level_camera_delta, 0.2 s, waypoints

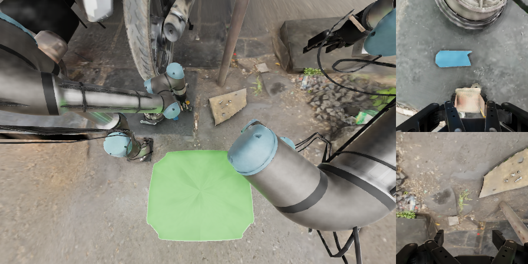R 486 331 470, 2 88 48, -100 2 0, 88. L -109 701 436, 0 100 0, -31 0 95, 47. Camera 744, -1 95 32, 100 1 0

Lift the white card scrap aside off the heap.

L501469500500500500460
